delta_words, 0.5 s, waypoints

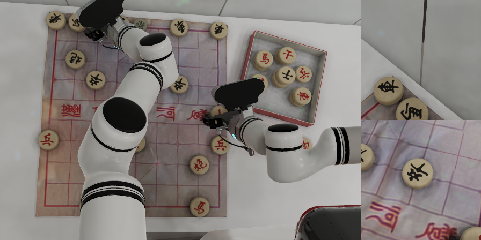R 197 852 163, -10 93 34, 96 1 27, 56. L -104 847 386, -40 78 48, 76 -1 65, 53. Camera 870, 11 98 17, 99 -11 0

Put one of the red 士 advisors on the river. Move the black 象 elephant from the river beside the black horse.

R right 0 tipaway 0 open 1 L left 4 up 1 away 1 tipaway 0 close 3
